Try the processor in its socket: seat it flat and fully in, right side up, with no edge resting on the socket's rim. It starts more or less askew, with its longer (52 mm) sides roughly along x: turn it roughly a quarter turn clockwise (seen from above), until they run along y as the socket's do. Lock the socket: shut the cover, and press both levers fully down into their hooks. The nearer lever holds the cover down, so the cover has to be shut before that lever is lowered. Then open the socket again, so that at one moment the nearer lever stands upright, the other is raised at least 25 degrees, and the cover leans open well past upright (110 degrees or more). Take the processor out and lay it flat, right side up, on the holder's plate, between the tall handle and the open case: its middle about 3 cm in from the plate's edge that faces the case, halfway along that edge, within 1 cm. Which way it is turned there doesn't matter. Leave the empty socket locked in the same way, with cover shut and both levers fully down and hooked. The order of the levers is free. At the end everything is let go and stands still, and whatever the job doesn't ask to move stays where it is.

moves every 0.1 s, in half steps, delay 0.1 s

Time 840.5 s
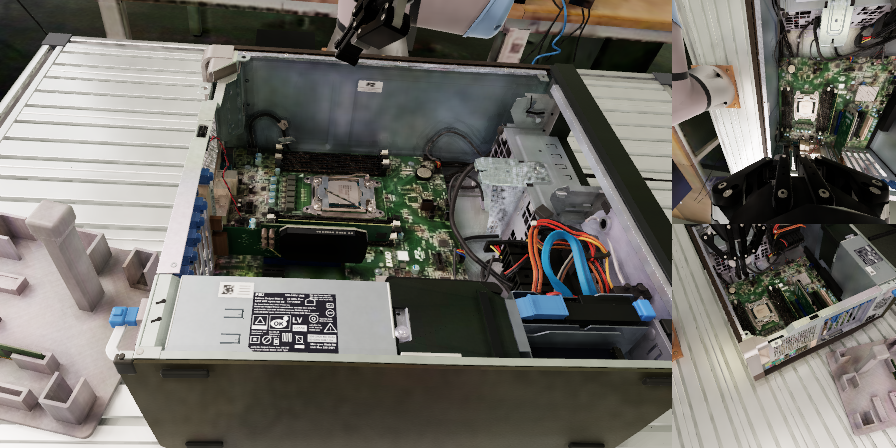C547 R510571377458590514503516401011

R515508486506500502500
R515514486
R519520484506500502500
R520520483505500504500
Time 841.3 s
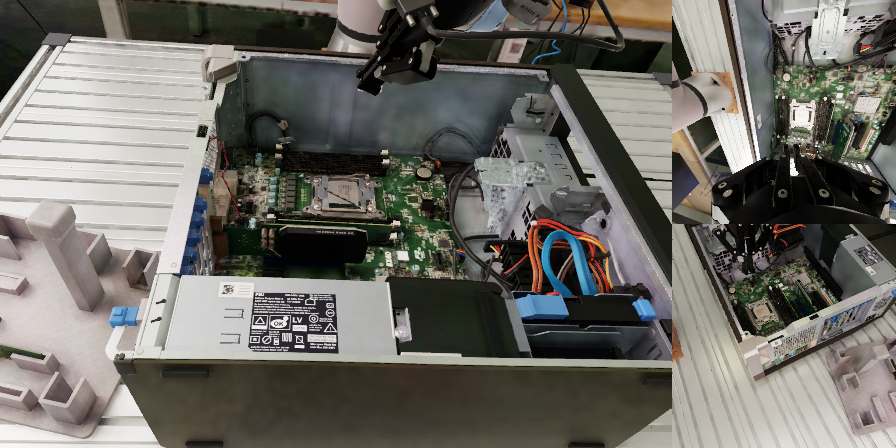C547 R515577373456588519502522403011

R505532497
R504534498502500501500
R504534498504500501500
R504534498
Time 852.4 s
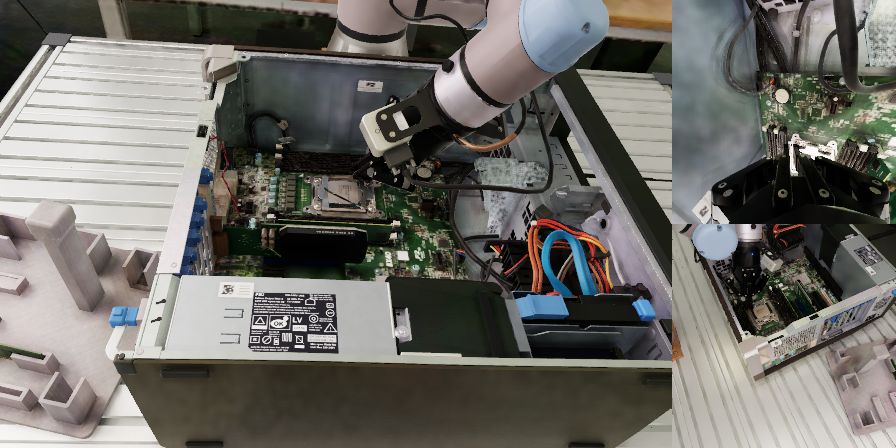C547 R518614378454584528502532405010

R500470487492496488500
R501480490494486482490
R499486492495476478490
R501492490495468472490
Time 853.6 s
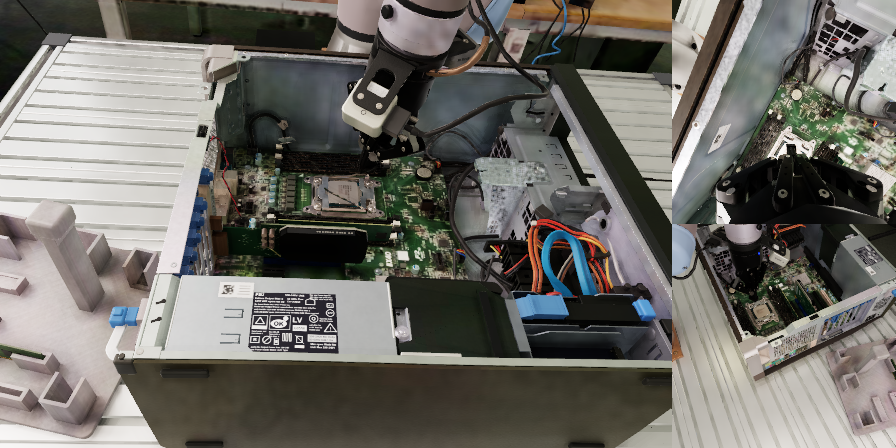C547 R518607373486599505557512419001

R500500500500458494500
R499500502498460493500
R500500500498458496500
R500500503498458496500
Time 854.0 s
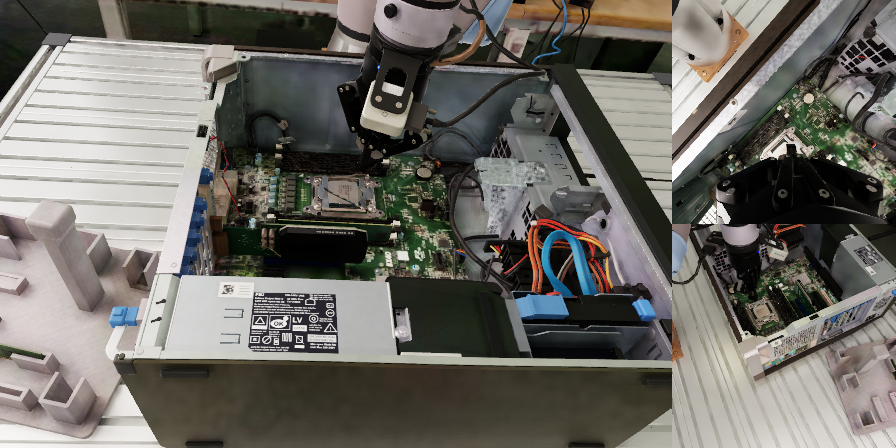C547 R518606372489599502575510434001

R500500503498458496500
R500502503498460493500
R500500503500460494500
R500500503500458494500
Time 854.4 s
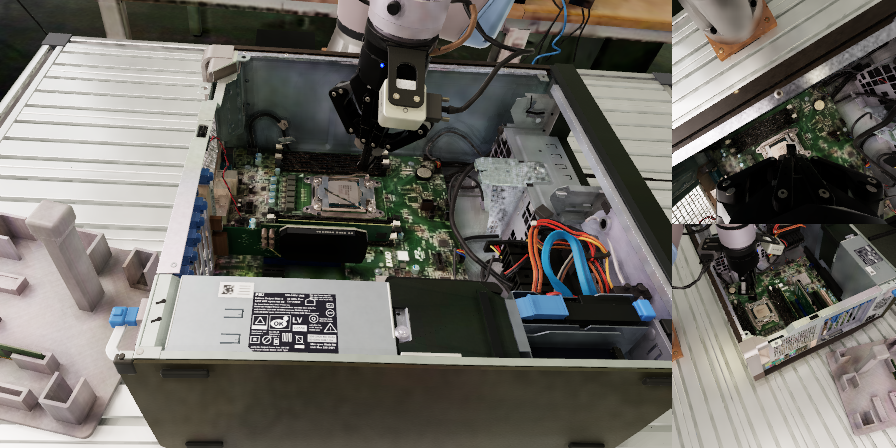C547 R518606373492600497591506459001

R500500506500458494500
R500502506500458494500
R502502504500460494500
R502502504500458494500
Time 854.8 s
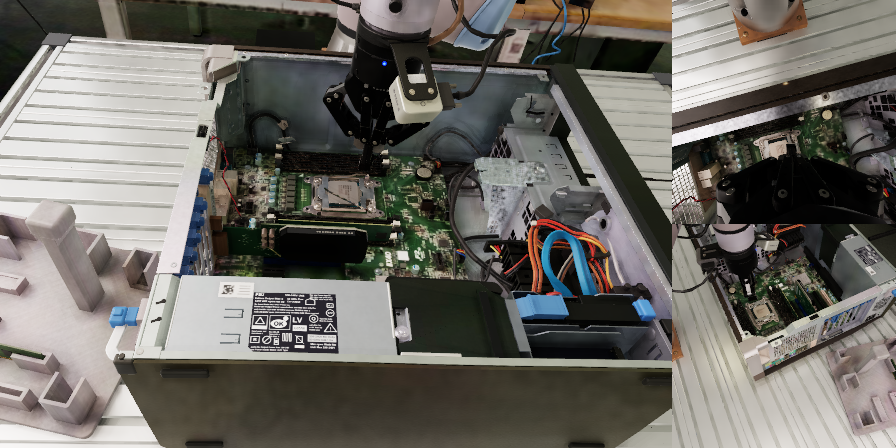C547 R518606373496600496598503481001

R502502504500458494500
R502502504498474496500
R500502503498490499500
hold
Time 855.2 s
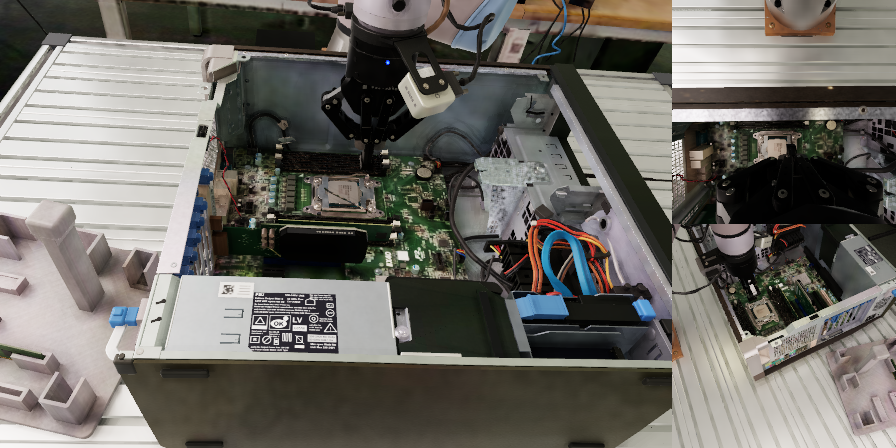C547 R519606373500600494600500502001

hold
hold
R500508503
R500514503503500500500
R500518503
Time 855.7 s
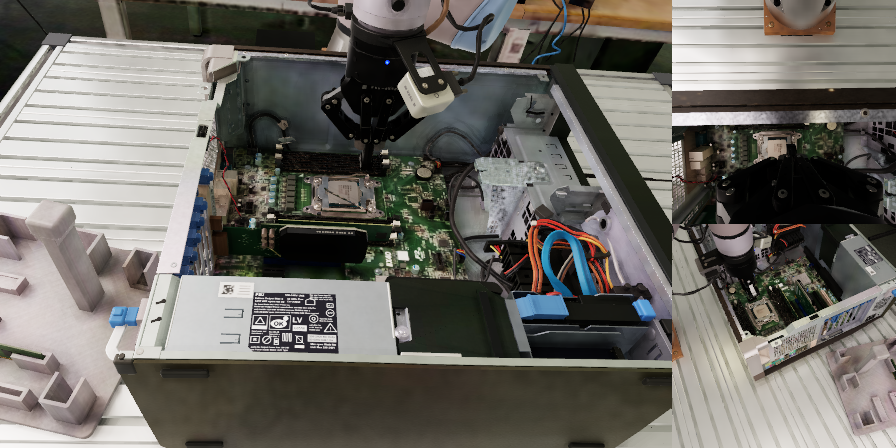C547 R519607374500600494600500502001

R500518503
R500516503
R500512503
R500510503503500500500
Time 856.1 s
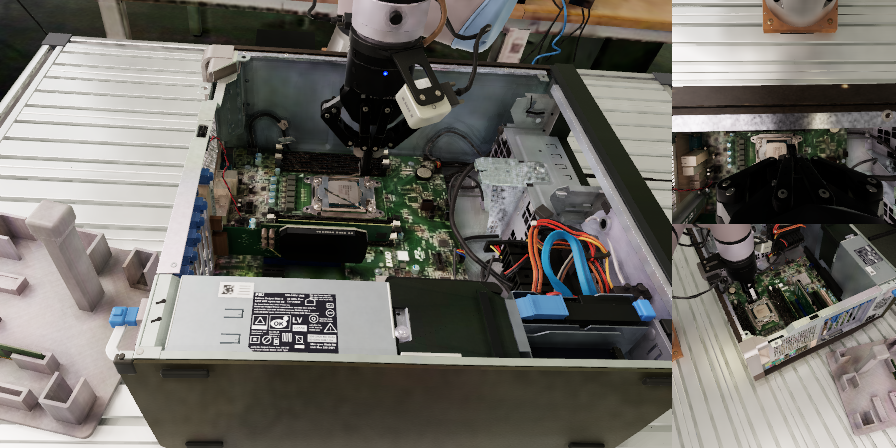C547 R519609374500600495600500502001

R500508503
R500510503
R500508500
R499510502
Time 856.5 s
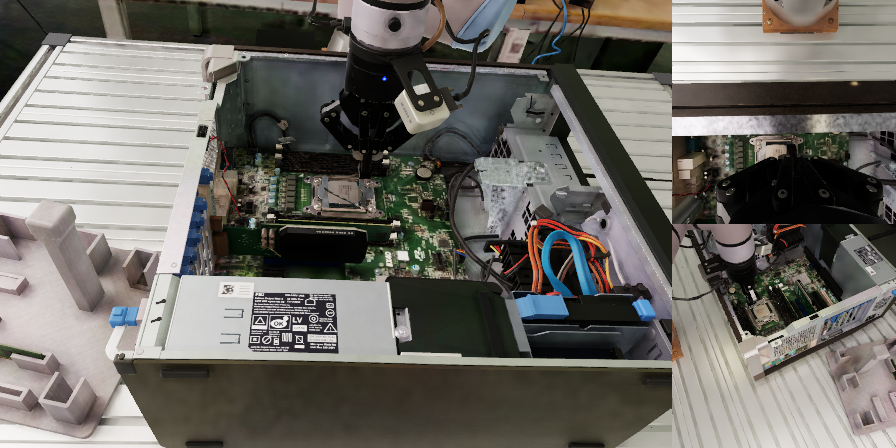C547 R519611375500600496600500502001

R499510502
R500508503
R502508501
R502506501
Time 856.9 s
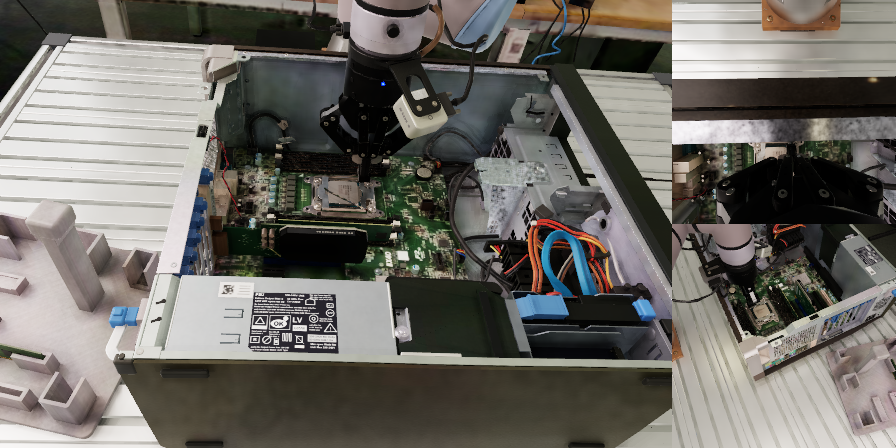C547 R519612375500600496600500502001

R500506500
R500506503
R499506502
R500506503
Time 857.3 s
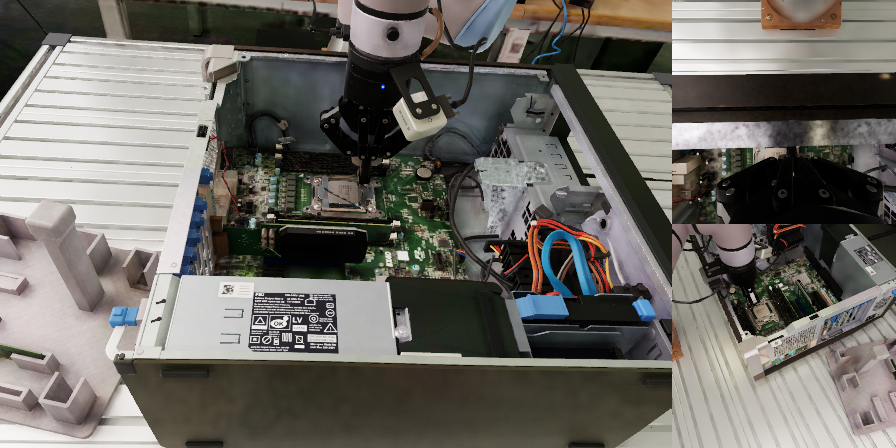C547 R519613375500600496600500502001

R500506500
R502508501
R500508500
R502506501
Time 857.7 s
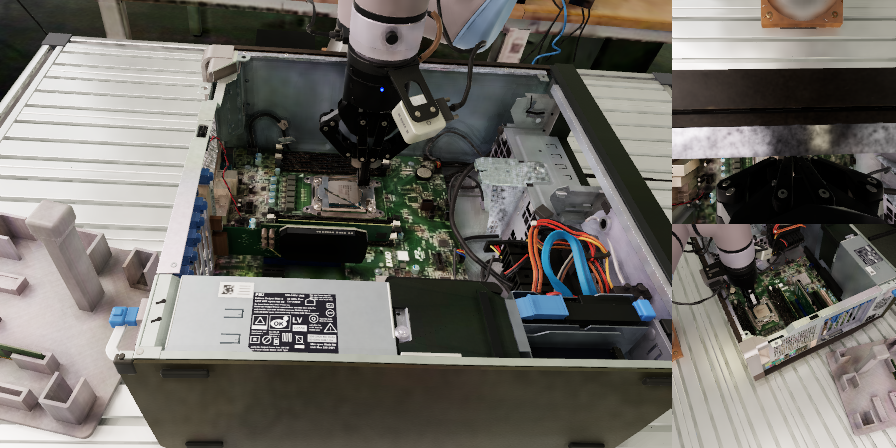C547 R519615375500600496600500502001

R500506500
R502504501
hold
hold
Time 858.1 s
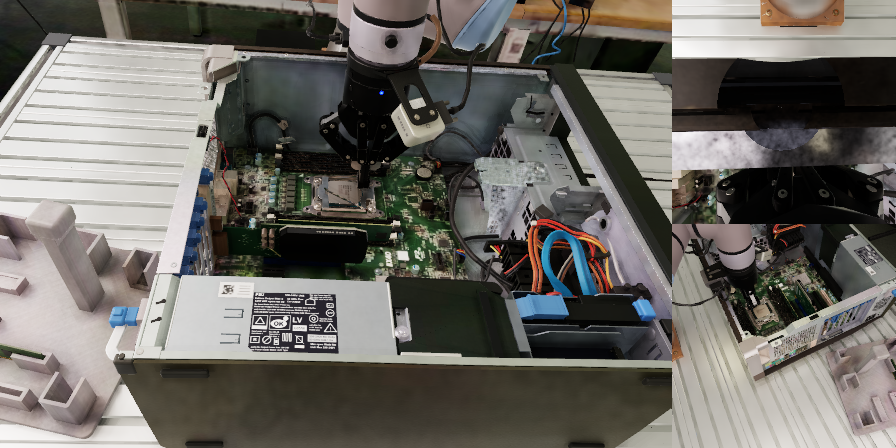C547 R519615375500600496600500502001

hold
R500502500
R499502502
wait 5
R500502500
hold
hold
hold
hold
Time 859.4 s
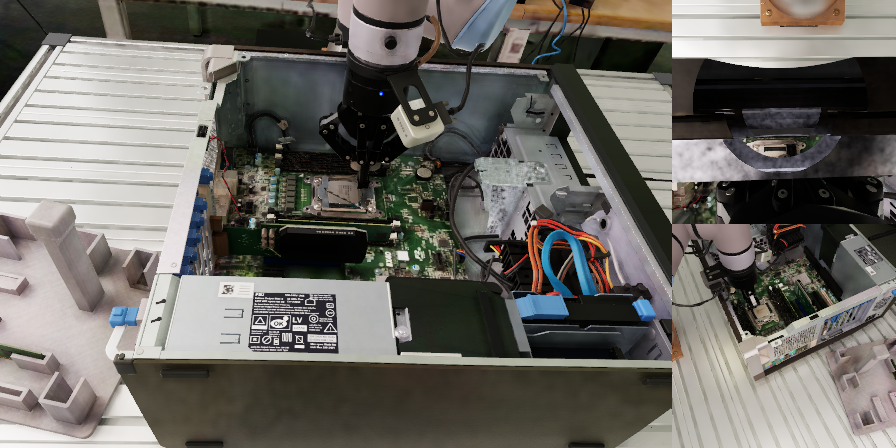C547 R519616375500600496600500502001

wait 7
R500500503
hold
R500500506
hold
hold
hold
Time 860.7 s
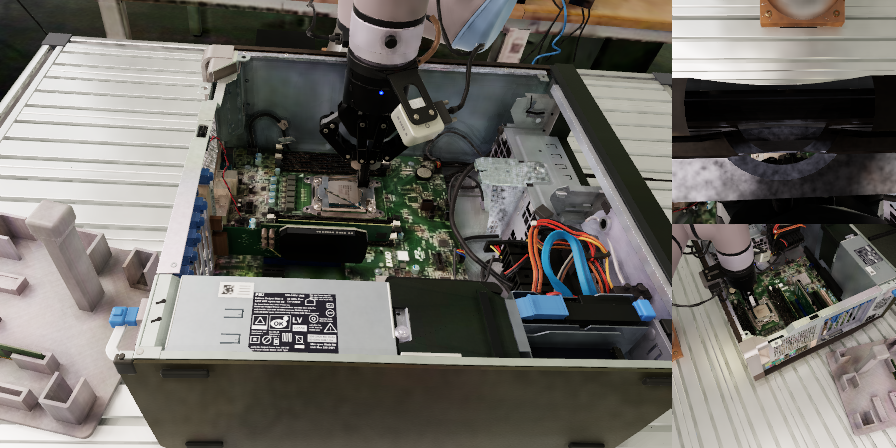C547 R519616376500600496600500502001

hold
hold
R500500503
hold
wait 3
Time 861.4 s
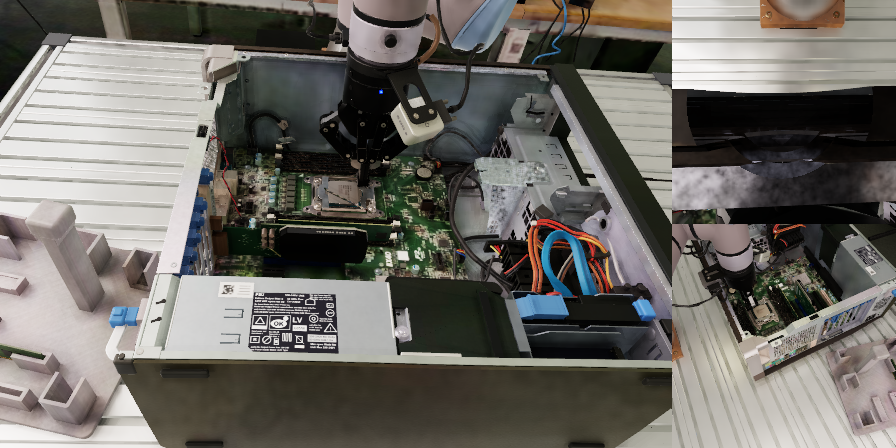C547 R519616376500600496600500502001

hold
R500500503
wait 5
R499500502
R500500503
hold
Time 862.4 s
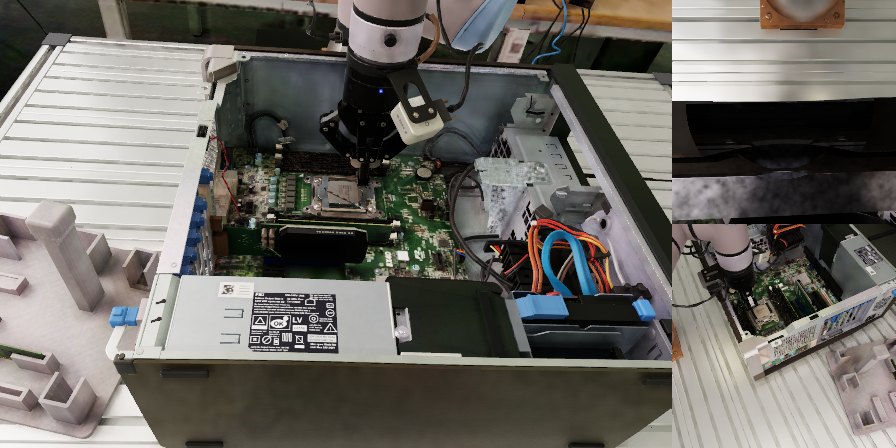C547 R519616377500600496600500502001

hold
hold
hold
R500500503
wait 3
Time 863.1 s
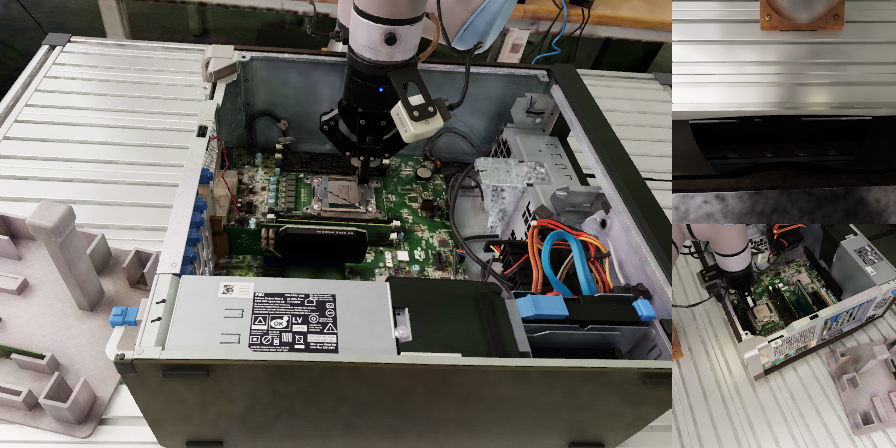C547 R519616377500600496600500502001

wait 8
R500496500
R500494500
R500492500
R498492499
R498490499
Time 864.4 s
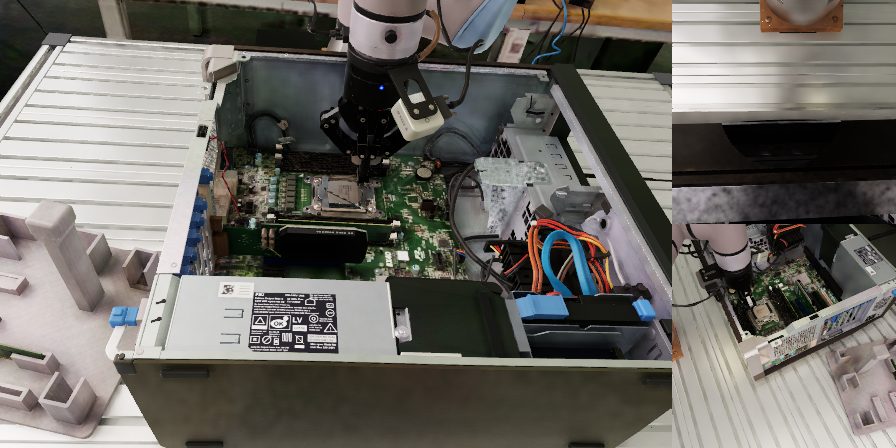C547 R519615378500600497600500502001

R497490497
R498488496
R498490496
R498492493
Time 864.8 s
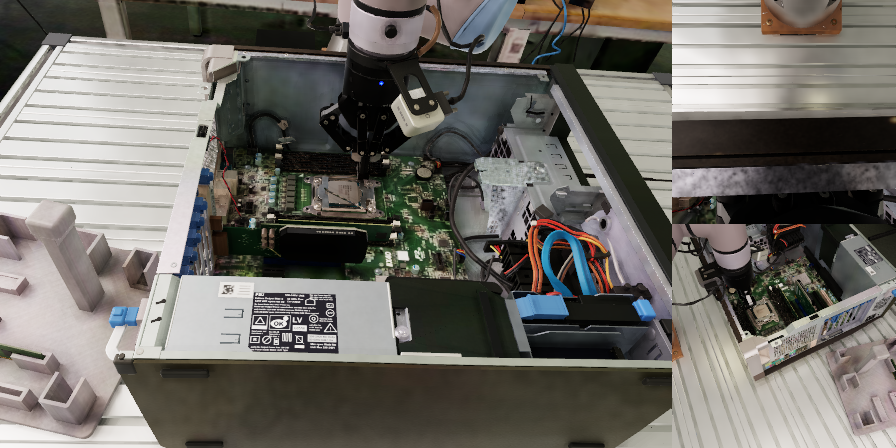C547 R519614377500600497600500502001

R499494492
R499496489
R501496490
R499498492
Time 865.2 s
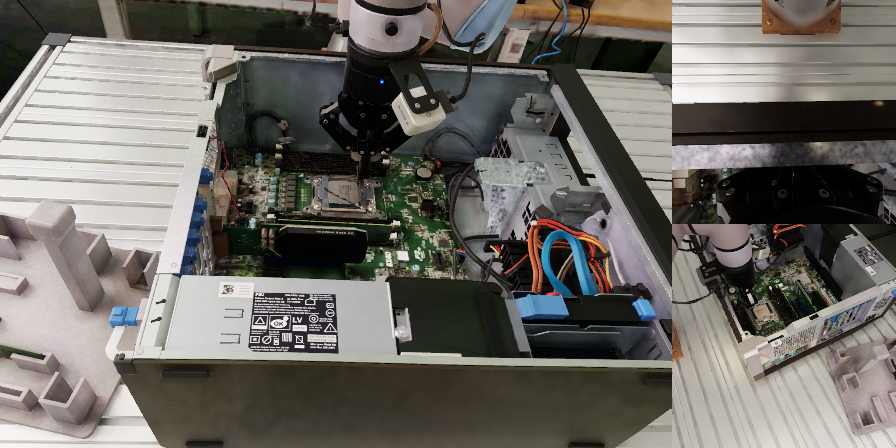C547 R518613376500600497600500502001

R499496492
R498498493
R499496492
R501498493
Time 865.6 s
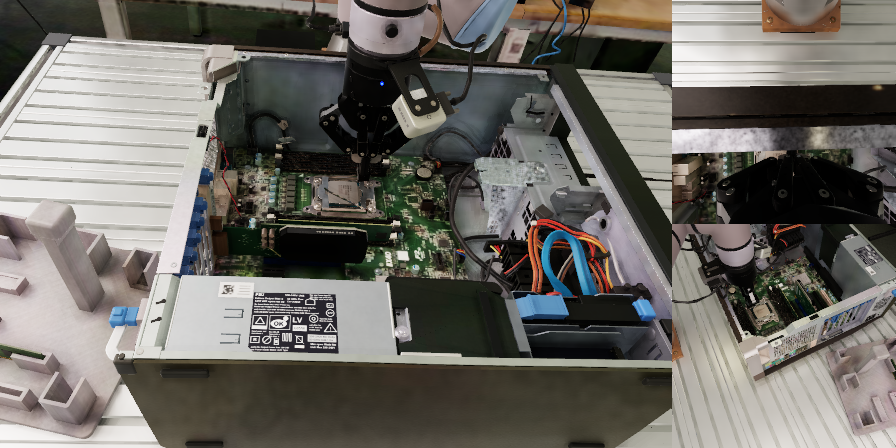C547 R518613375500600497600500502001

R499496492
R500498494
R499496492
R501498493
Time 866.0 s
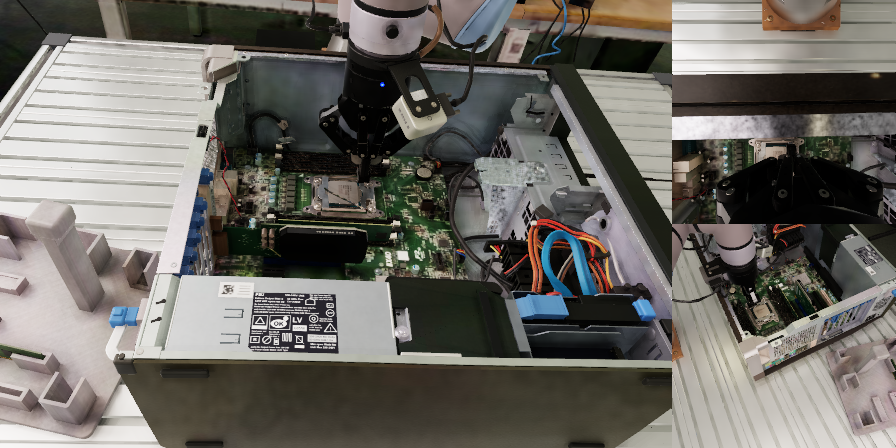C547 R519612374500600497600500502001

R499498492
R498498493
R498496493
R500496494
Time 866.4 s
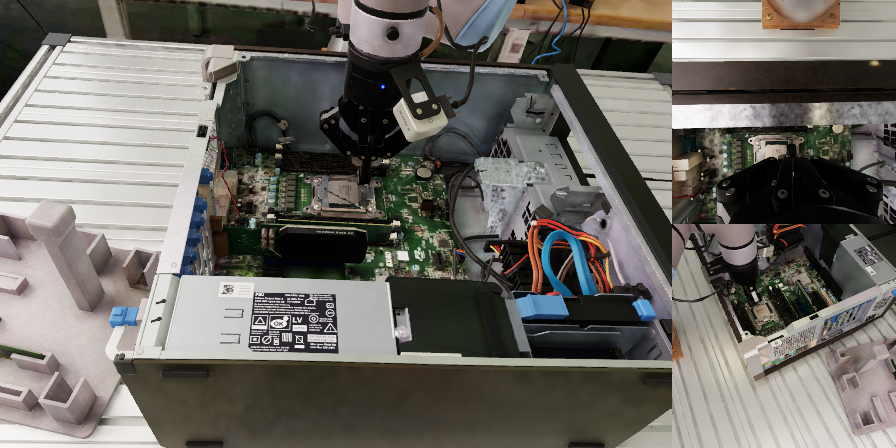C547 R519612374500600497600500502001

R500498497
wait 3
R500502500
R502504501
R503506503
R503506505
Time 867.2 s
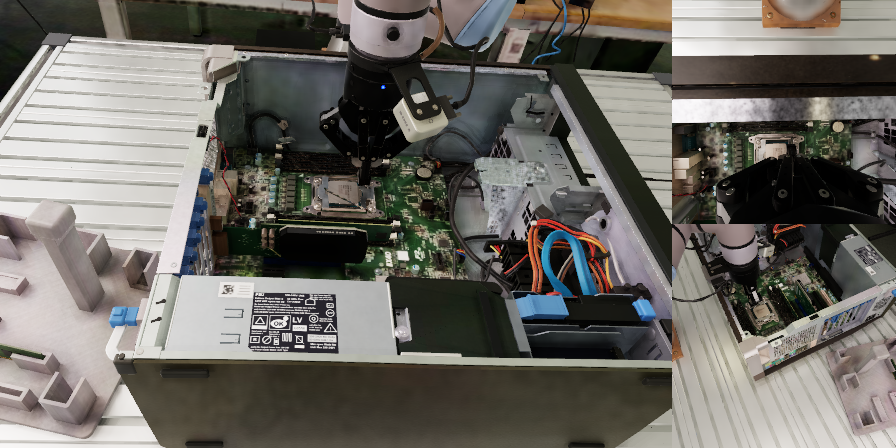C547 R519612373500600496600500502001

R503506505
R503506505
R503504503
R502504501
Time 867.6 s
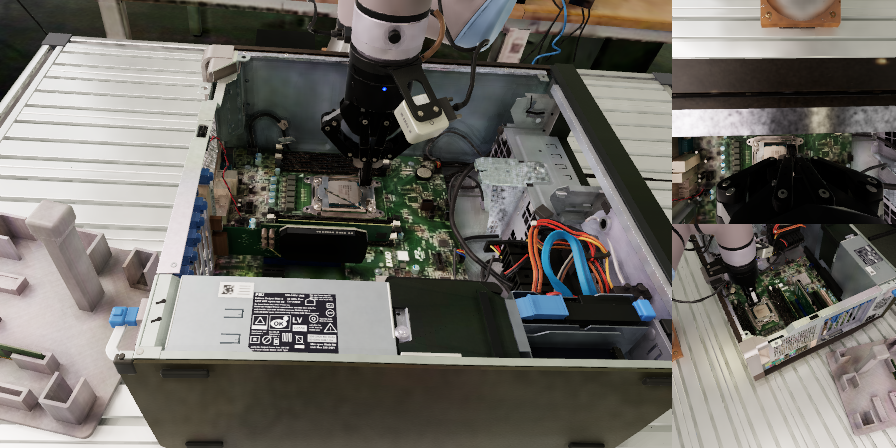C547 R519613374500600496600500502001

R502504501
R502506504
R502506504
R502506504
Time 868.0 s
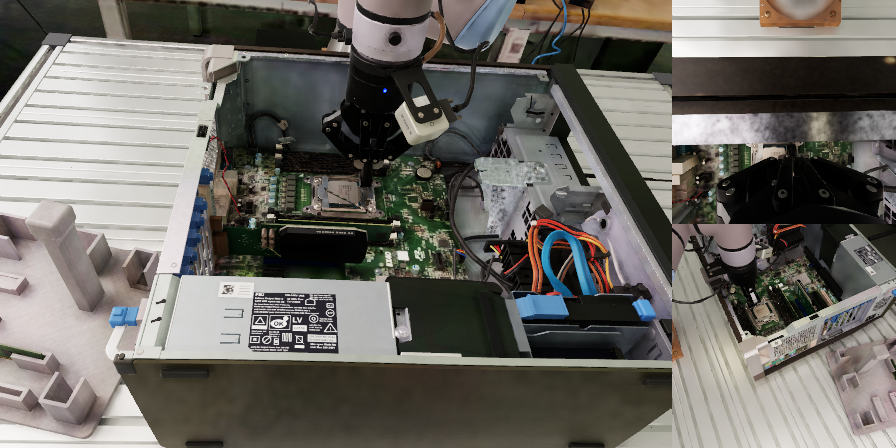C547 R519614374500600496600500502001

R502504501
R502504501
R500504500
R502506501
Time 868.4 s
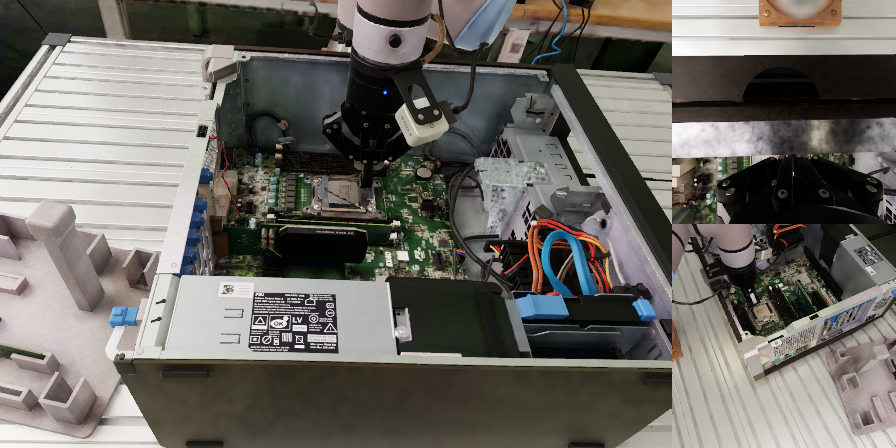C547 R519615375500600496600500502001

R502506501
R502504501
hold
hold
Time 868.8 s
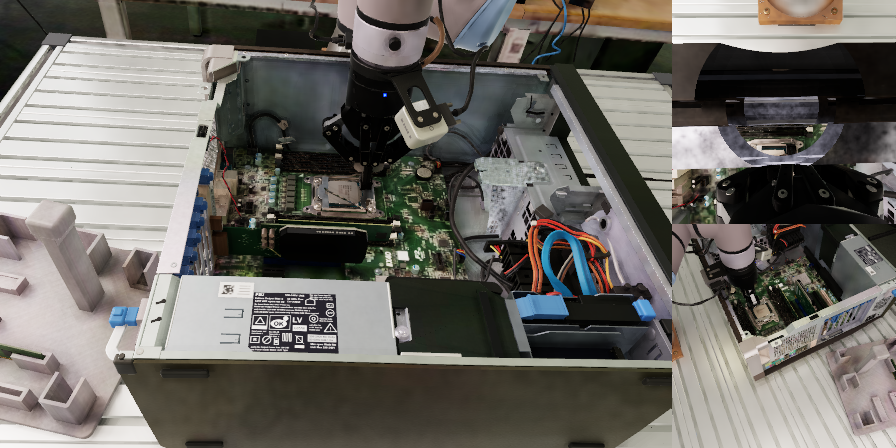C547 R520616375500600496600500502001

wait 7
R500502500
hold
hold
hold
hold
hold
hold
R500502500
hold
hold
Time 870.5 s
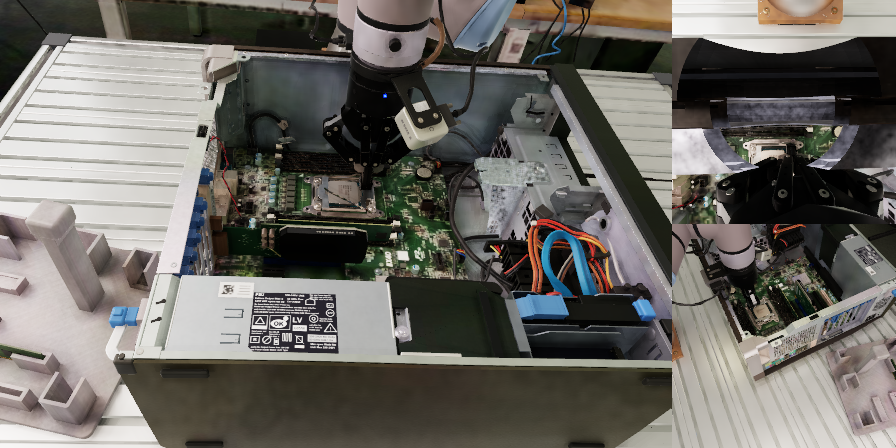C547 R520616375500600496600500502000

hold
hold
R500500500
R500500500
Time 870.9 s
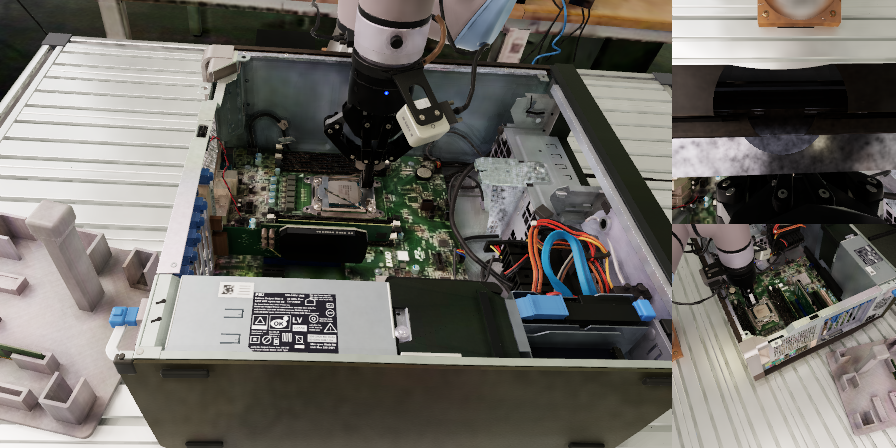C547 R520615375500600497600500502001

hold
R502496504
hold
hold
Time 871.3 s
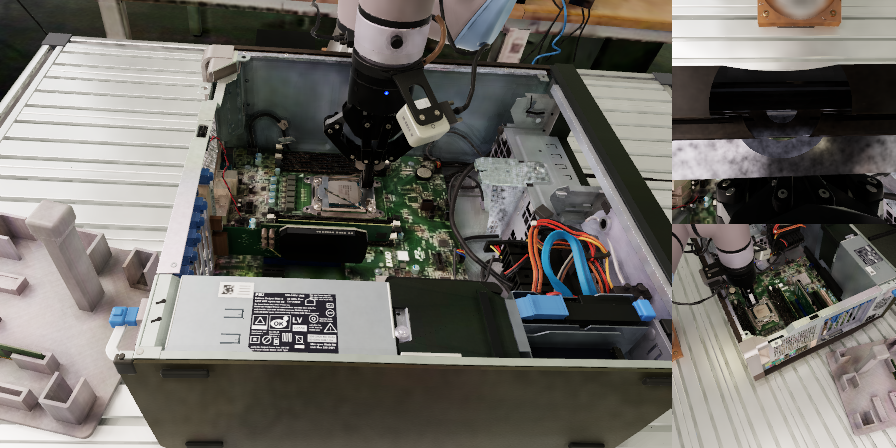C547 R520615375500600496600500502001

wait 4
R500500497
R498500496
R497502495503500500500
R497500495
R498502496
R500502500
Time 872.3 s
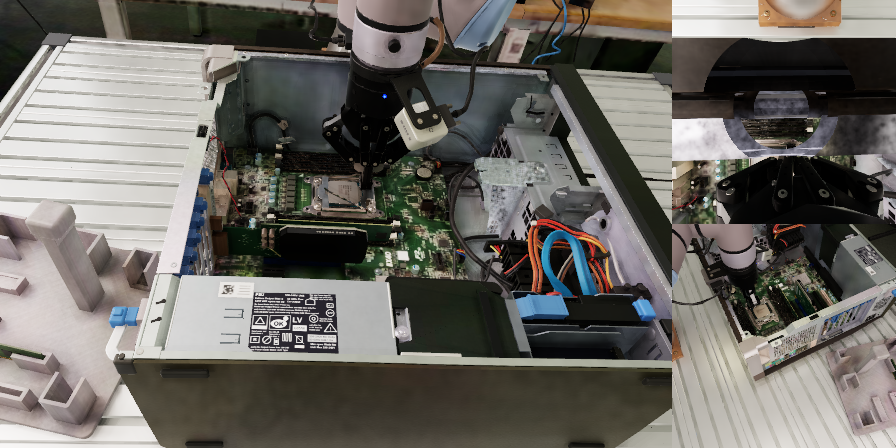C547 R520616375500600498600500502001

hold
R500502500
hold
hold
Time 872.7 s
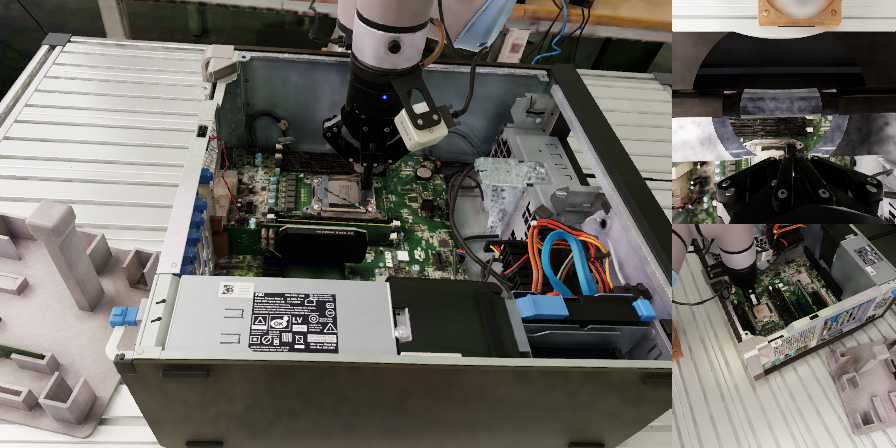C547 R520616375500600498600500502001

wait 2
R500502503
R500502503
R500502506
R502502507
R500502506
R502502504
hold
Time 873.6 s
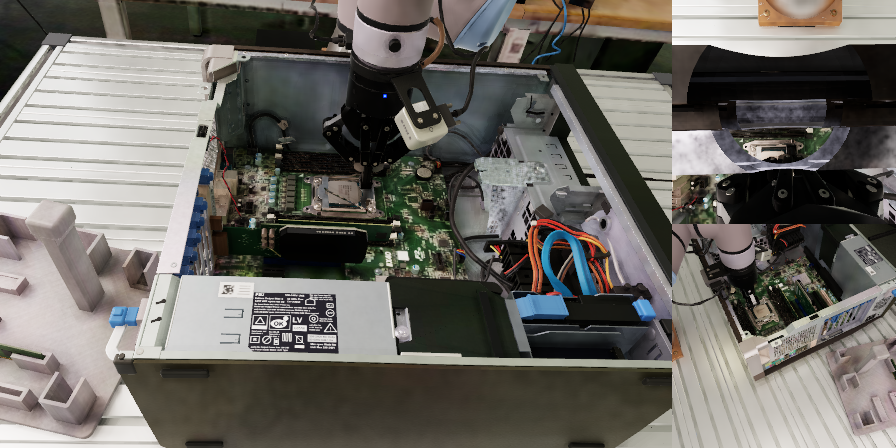C547 R520616375500600497600500502001

hold
hold
hold
hold
hold
hold
hold
hold
hold
hold
R500502503
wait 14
R500500503
R499500504
hold
hold
hold
hold
R500500503
hold
hold
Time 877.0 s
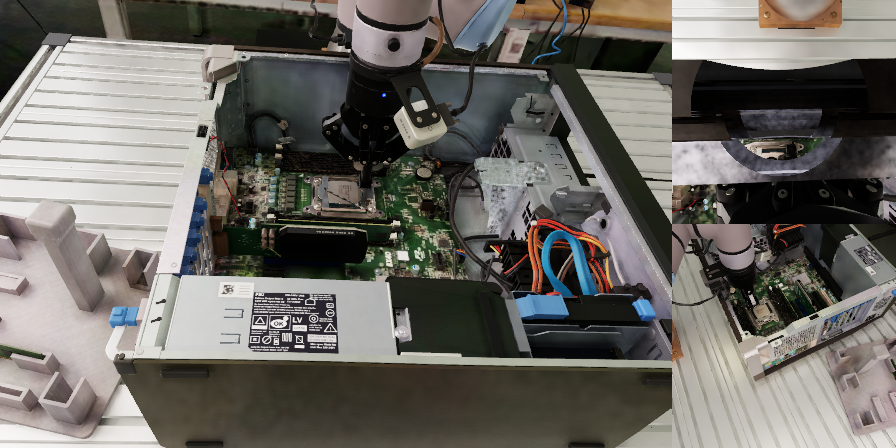C547 R519616376500600498600500502001

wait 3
R500500503
R502500504
R500500503
hold
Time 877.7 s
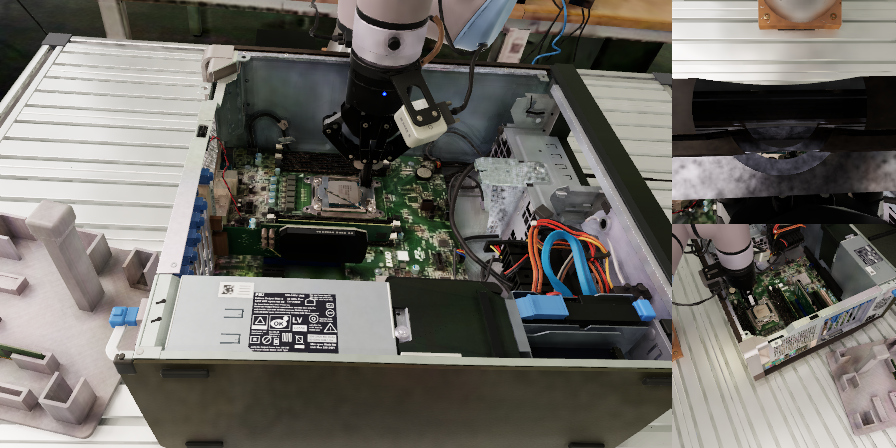C547 R520616376500600498600500502001

hold
hold
R502500501
R500500503
hold
hold
hold
hold
R502502501
R500502503
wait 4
R500500503
hold
hold
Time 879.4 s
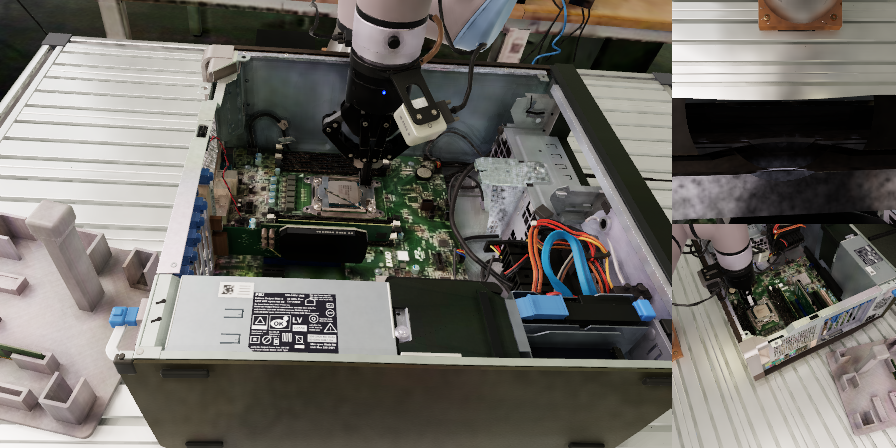C547 R520616377500600498600500502001

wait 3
R500498500
R500494500
R500492500
R500490497
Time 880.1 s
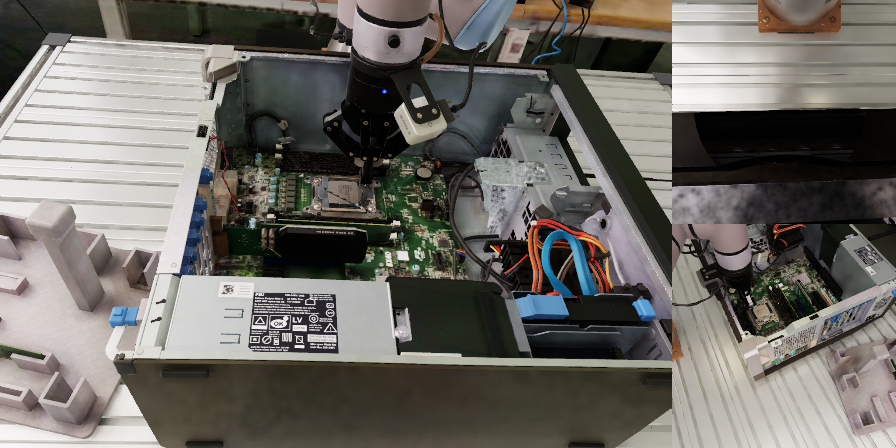C547 R520616378500600498600500502001

R498488496
R498484493
R499488492
R499492489
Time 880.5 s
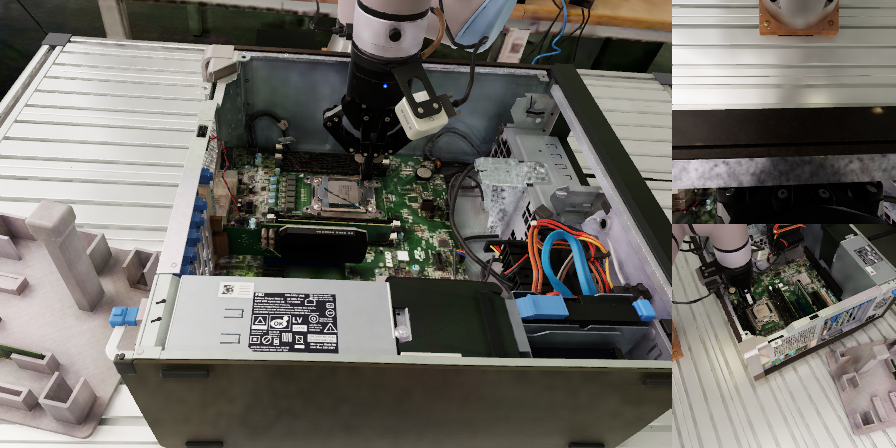C547 R520614377500600498600500502001

R499496489
R499496489
R501496490
R499496492
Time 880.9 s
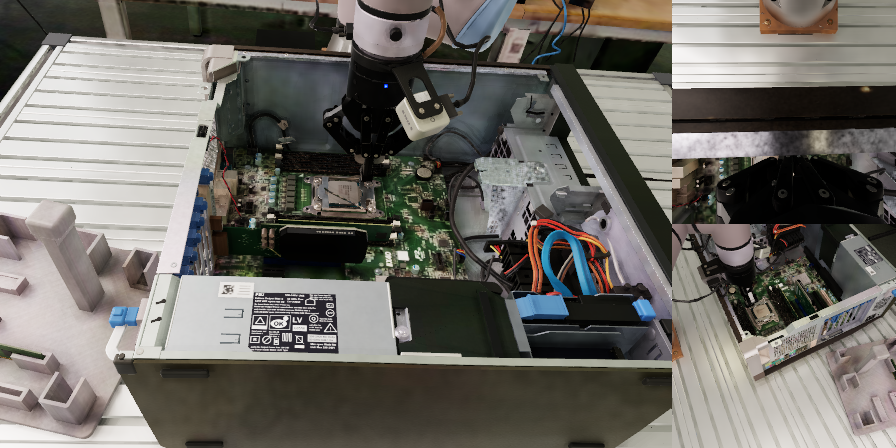C547 R520613376500600498600500502001

R499496492
R498498493
R499498492
R498496490
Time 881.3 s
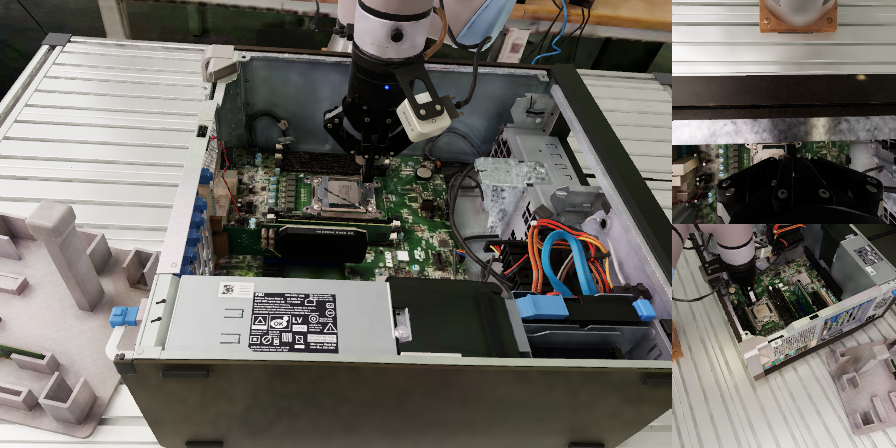C547 R520613375500600498600500502001

R499496492
R499496492
R501498493
R501496490
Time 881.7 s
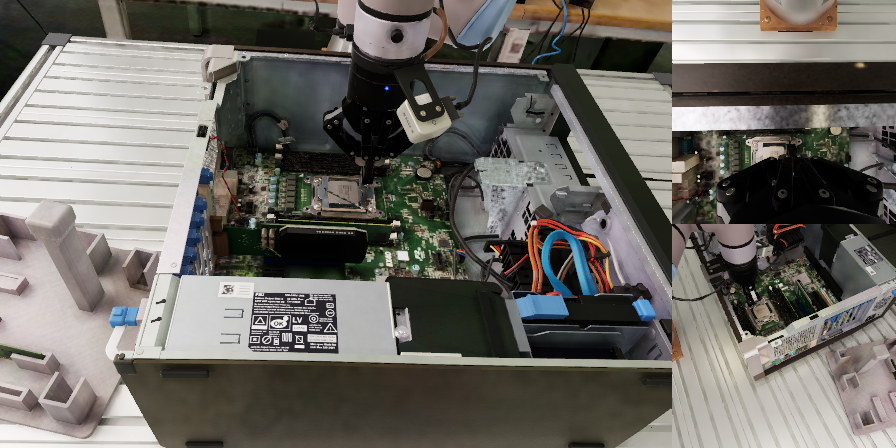C547 R520613374500600498600500502001

R499496492
R499496492
R500498494
R500498494
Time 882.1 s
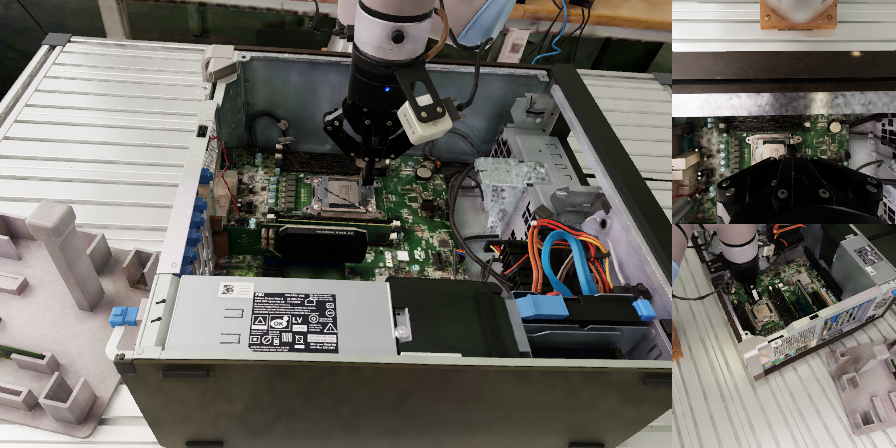C547 R520612373500600498600500502001

R498498496
hold
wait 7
R500488497500508500500
R500476497503516500500
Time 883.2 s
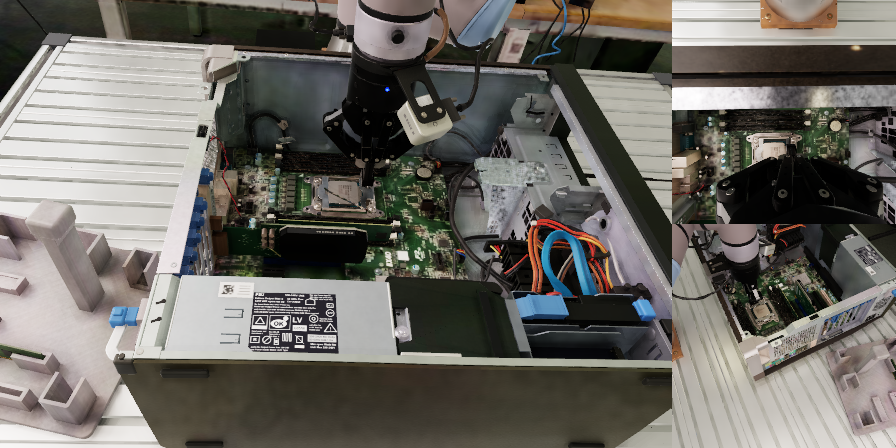C547 R520612373500600498600500502001

R500466494503524500500
R500474497503520500500
R500476494502526501500
R498474496504534501500
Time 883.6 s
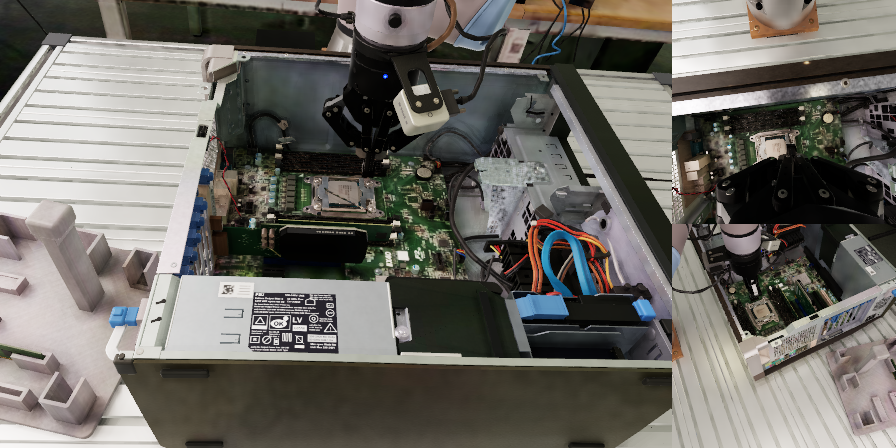C547 R519607372500600499599500489001

R498478496505542504500
R498486499503542505500
R501494498502540507500
R500494497502540507500
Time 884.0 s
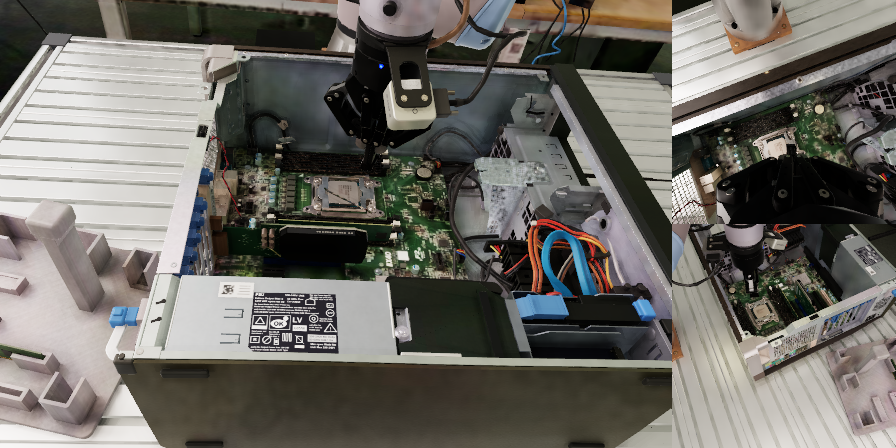C547 R519604371497600501594503465001

R498494499505540507500
R498496499505542507500
R498494499505542507500
R500496500502542507500
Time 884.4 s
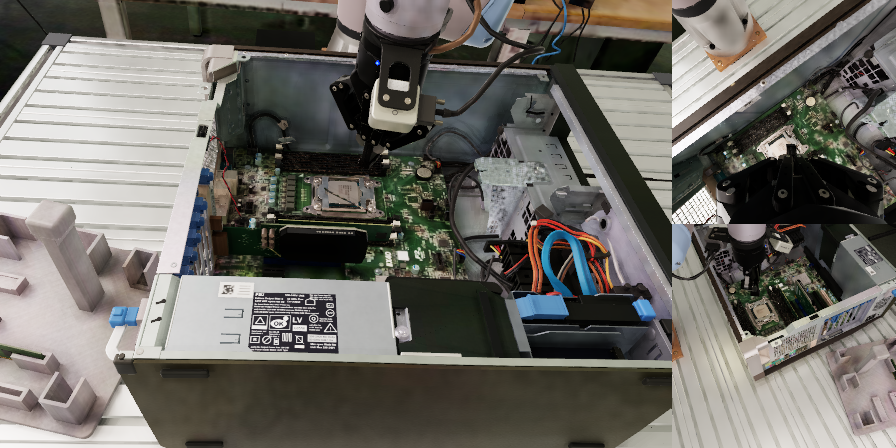C547 R519603370494600505581508442001

R500496500502540507500
R500498500502542507500
R500498500505542507500
R499496502505542507500
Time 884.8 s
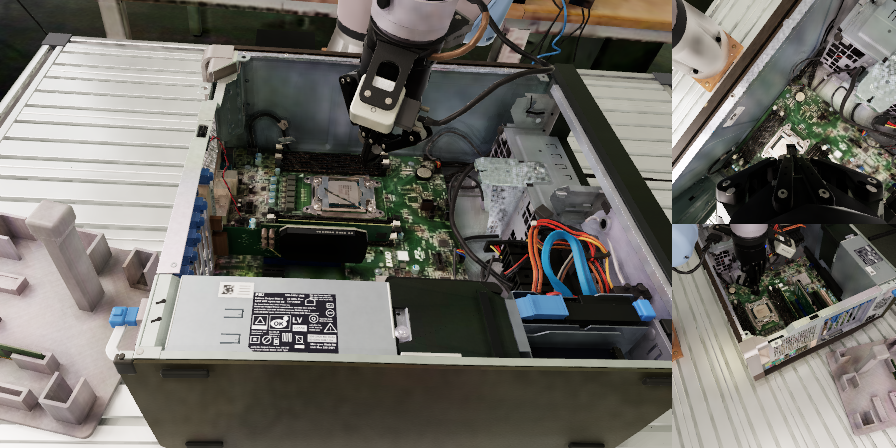C547 R518602370491599508563512423001

R500498503505540507500
R500498503502540507500
R499500507509536511540
R495498512517532514540
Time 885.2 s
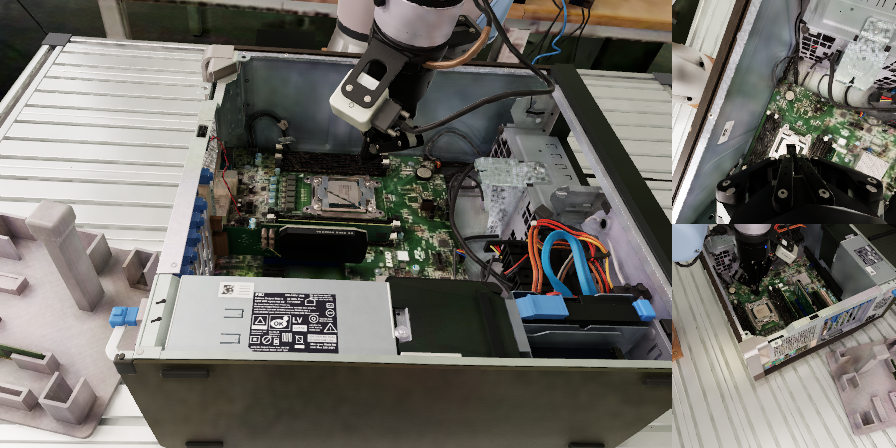C547 R518601371489599513541516410001

R494502519527526518540
R495504525528524519532
R495506527528522519520
R495506527527522518508
